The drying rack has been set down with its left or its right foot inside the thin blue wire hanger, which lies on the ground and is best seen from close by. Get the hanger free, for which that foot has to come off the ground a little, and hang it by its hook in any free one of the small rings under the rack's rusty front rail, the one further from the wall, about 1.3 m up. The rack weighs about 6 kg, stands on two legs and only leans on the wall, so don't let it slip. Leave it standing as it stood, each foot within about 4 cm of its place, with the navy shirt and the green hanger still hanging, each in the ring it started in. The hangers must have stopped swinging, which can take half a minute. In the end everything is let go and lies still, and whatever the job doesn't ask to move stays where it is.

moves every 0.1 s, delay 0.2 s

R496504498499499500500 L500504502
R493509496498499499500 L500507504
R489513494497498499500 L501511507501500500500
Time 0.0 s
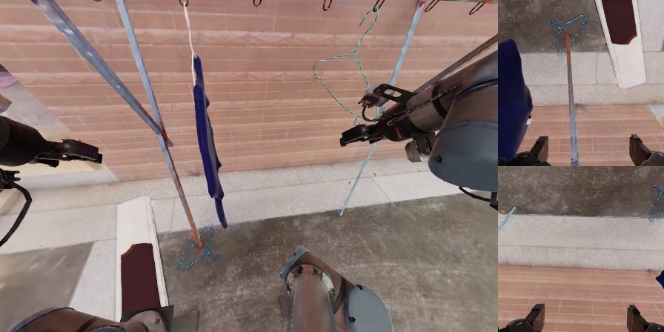C550 R579579340495586551401502486087 L399582318494588547401499488087

R488515493497498498500 L501513508
R487517493497497498493 L501515509502500500500
R487518493497497498493 L501516509
R487519493497496497493 L500517510
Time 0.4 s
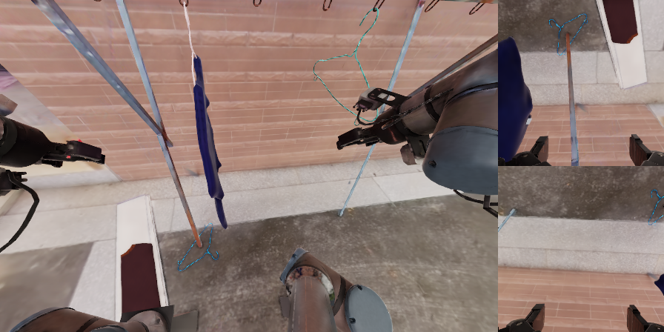C550 R576582339495587549401503485087 L399585319494588547401500488087

R487520492497496497490 L500518510502500501500
R488520492497496497500 L500518511
R488520492497496497500 L500518511502500501500
R488520493497496497500 L501518511
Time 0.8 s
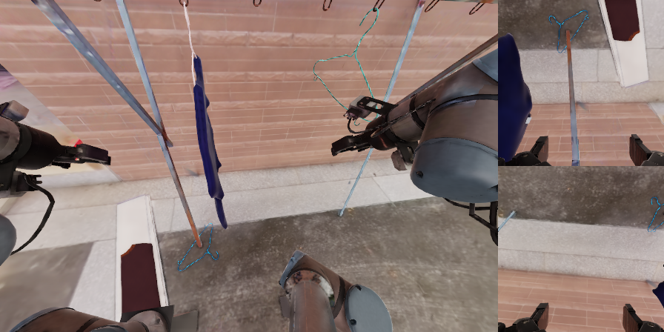C550 R573587337496589546402505481079 L399589322494587549401500488087

R488520493497496497500 L501518510502500500500
R488520493497496497500 L501517510
R488521493497496497500 L501517510502500500500
R488521493497496498500 L501517510
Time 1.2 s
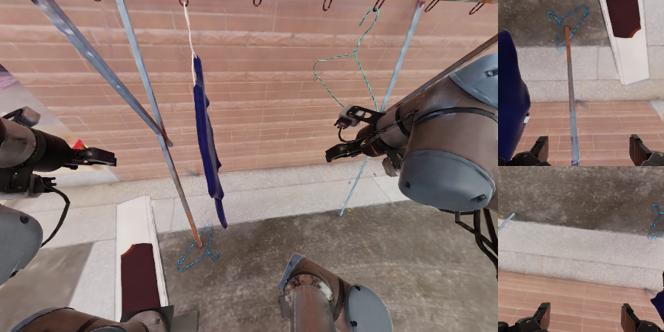C550 R570591335496590544403507478077 L399593324493586550401500488087

R488521493497496498500 L501517510502499500500
R488521493497496498500 L500517510
R489521493497496497500 L500517510502499501500
R489521494497496497500 L501516509
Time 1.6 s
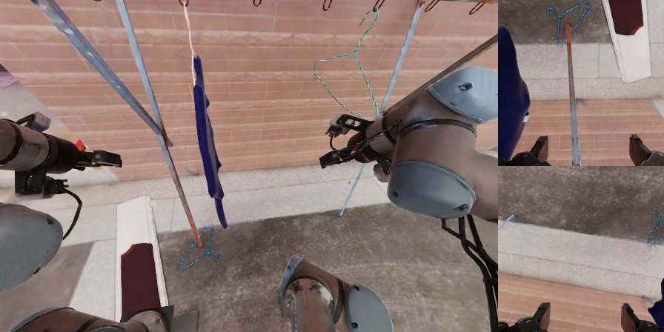C550 R567597333496591541404508474077 L400597327493585552401500487087

R489521494497496497500 L501516509
R489521494497495497500 L501516509502500500500
R489521494497495498500 L501516509
R489521494497495498500 L501517510
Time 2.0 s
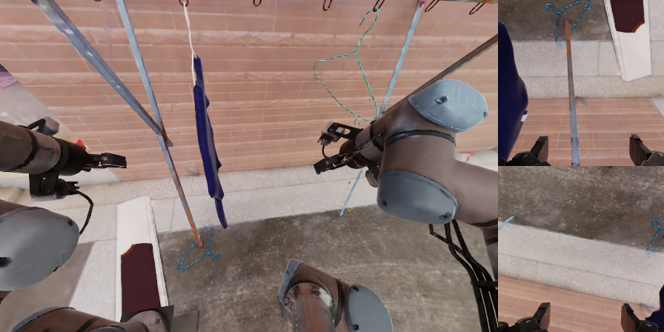C550 R565601332497592539405510471077 L400601329493585553401499487087

R489522494497495498500 L501517510502500500500
R489522494497495498500 L501517510
R489522494497495497500 L501517510
R489521494497495497500 L500516509502500501500
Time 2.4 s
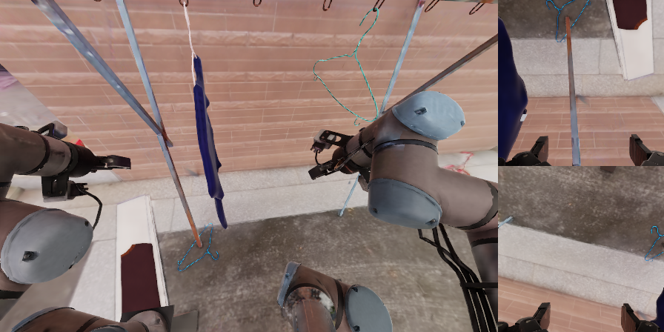C550 R562607330497593536407511466077 L400605331493584554401500487087

R489521494497495497494 L500516509
R489521494497496498494 L500516509
R489522493497496498494 L501517509502500500500
R489522493497496498490 L501517510
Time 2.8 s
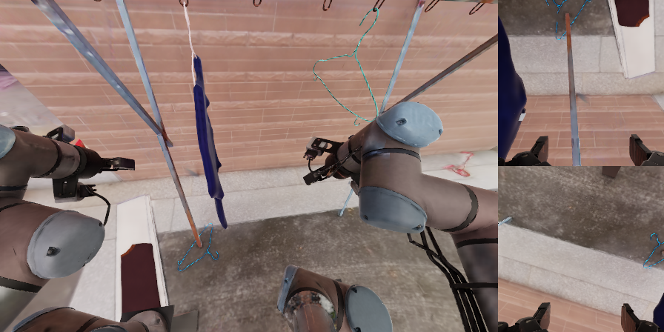C550 R559612329498594534408512462075 L400609334492583555401500487087

R488522493497495498500 L501517510502500500500
R488522494497495498500 L501517510
R488522494497495498500 L501517509502500501500
R489521494497495498500 L500516509
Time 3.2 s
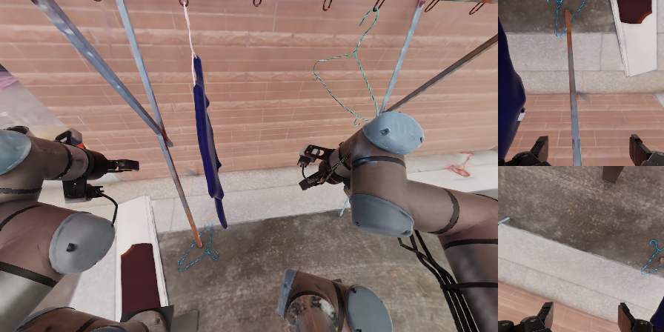C550 R557617328498595532410512459068 L400612336492582556401500487087

R489521494497495498500 L500516509
R489521494497495497500 L501516509502500500500
R489521494497495497500 L501516510
R489522493497495497500 L501517510502500500500
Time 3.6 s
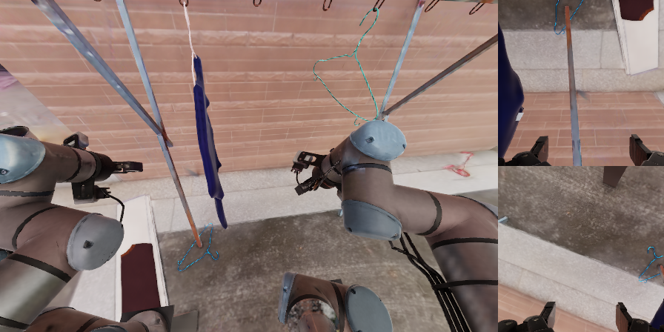C550 R554622326499596530412513455067 L400616338492581557401499487087

R489522493497495498500 L501517510
R489522493497495498500 L500517509502499500500
R488522493497495498500 L500517509
R489521494497495498500 L500516509502499501500
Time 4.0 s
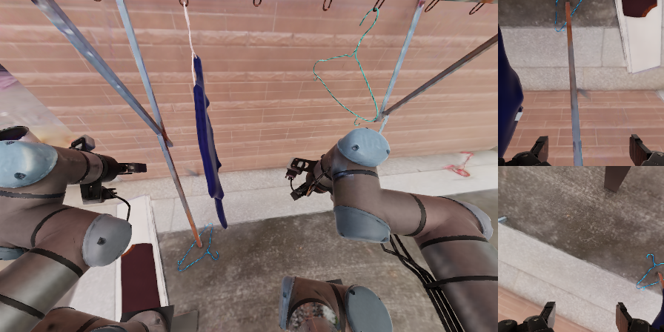C550 R552627325500596527414514450067 L401620340492581559401500487087

R488521493497495498500 L501516509
R489521493497495497500 L501516509
R488521493497495497500 L501516509502500500500
R488521493497495497500 L501517509
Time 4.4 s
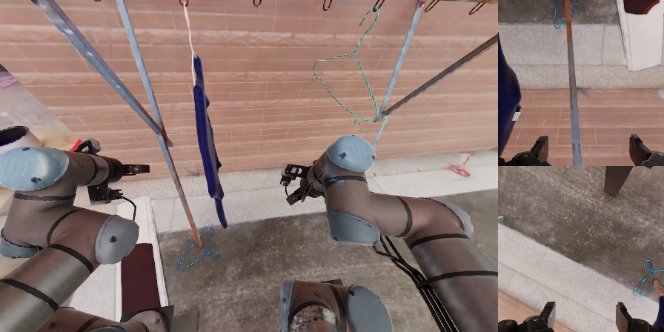C550 R548632323500597524417514446067 L401624343491579560401499486087

R488521493497495498500 L501517510
R488521493497495498500 L501517510502500500500
R488521493497495498500 L500517510
R489520493497495498500 L500516509
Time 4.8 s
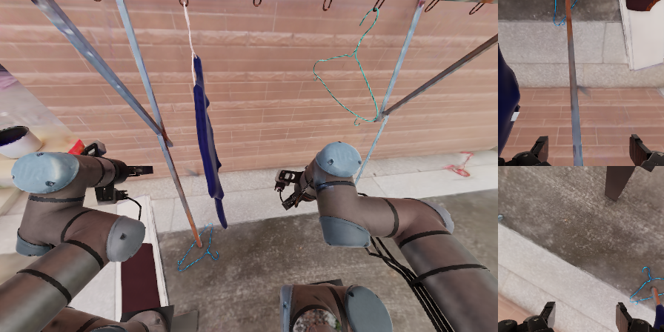C550 R546637321501597522419514443067 L401628345491579561401500486087

R489520493498495497494 L500516509502500501500
R488520492498494497494 L500516509
R488521492498494497494 L500516509
R488521492498494497490 L501517509502500501500
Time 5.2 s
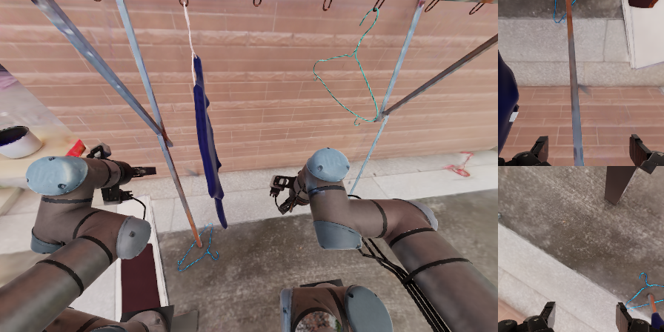C550 R543642320502598520422515439067 L401631347491578562401500486087

R488521492498494498500 L501517509
R488521492498495498500 L501517509
R488520492497495498500 L501517509502500500500
R488520492497495498500 L501516509
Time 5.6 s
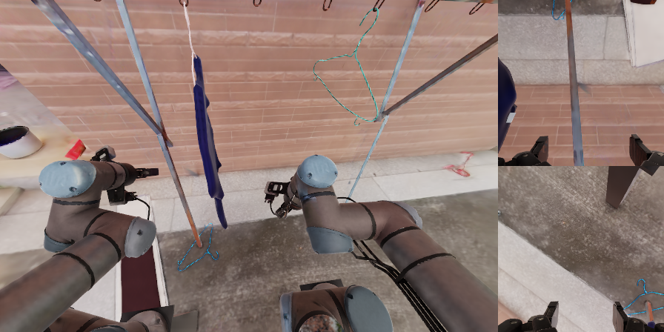C550 R540647318503598519426515435058 L401635349491577563401499486087

R488520492497495497500 L501516509
R487520492498494497500 L501516509502500500500
R487520492498494497500 L500516509
R487520492498494497500 L500517509502500500500
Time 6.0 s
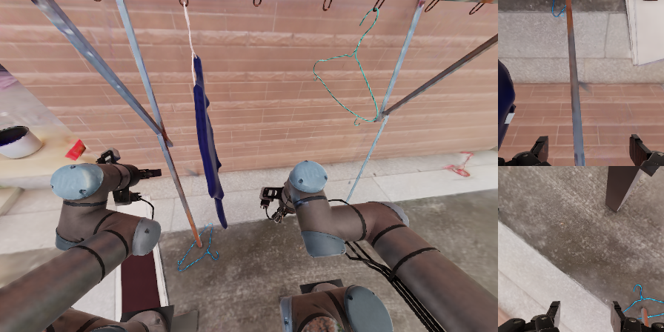C550 R537651316505598517429515431057 L402639351491576564401500486087

R487520492498494497500 L500517509
R488520491498494497500 L500517509502499501500
R488520491498494497500 L500517509
R488519491498494498500 L500516509502499501500
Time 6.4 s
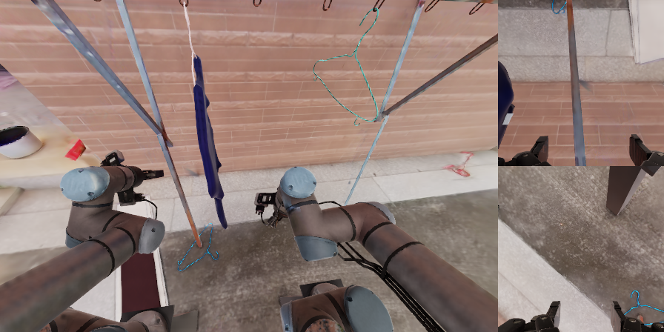C550 R534656314506599515433516427057 L402643354491575566401500486087

R488519491498494498500 L501516509
R487519491499494498500 L501516509
R487519491499494497500 L501516509502500500500
R487519491499494497500 L501517510
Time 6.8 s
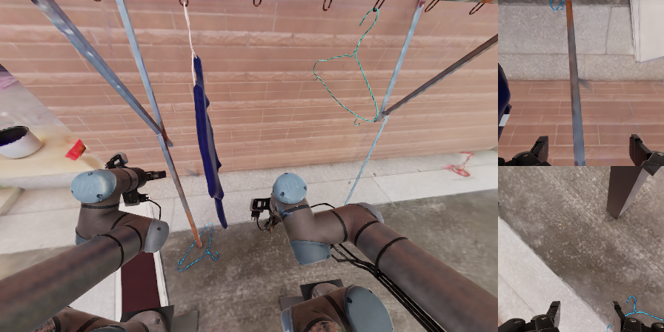C550 R531661312507599514437516424057 L402647356490574567401499485087

R487519491499495497500 L501517510
R487519491498495497500 L501517510502500500500
R487519490498494497500 L501517509
R487519490498494498500 L500516509
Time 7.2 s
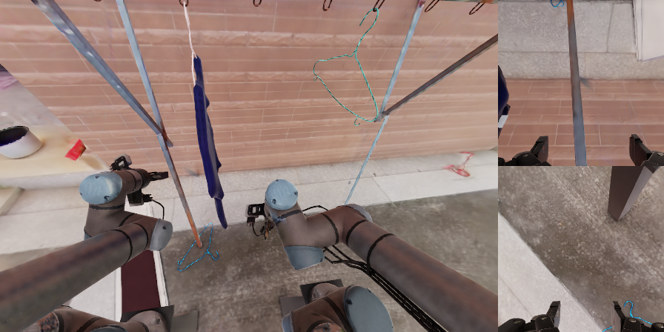C550 R528665310509599514441516421057 L402650358490573568401500485087

R487519490499494498494 L500516509502500500500
R487519490499494498494 L500516509
R487518490499494497494 L500516509502500501500
R487518490499494497490 L500517509
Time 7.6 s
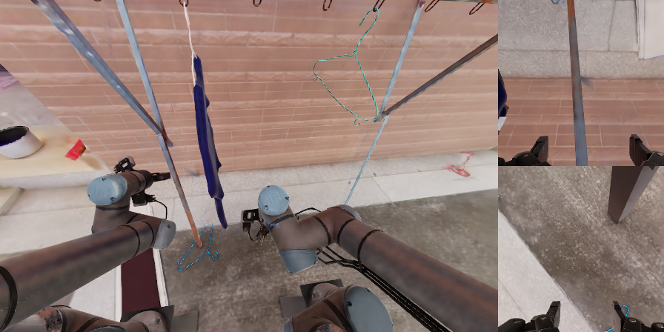C550 R525670307510599513446516418057 L402654360490572569401500485087

R487518490499494497500 L500517509502500501500
R487519490499494497500 L501517509
R487519490499494497500 L501516510502500500500
R487518490499494498500 L501515510
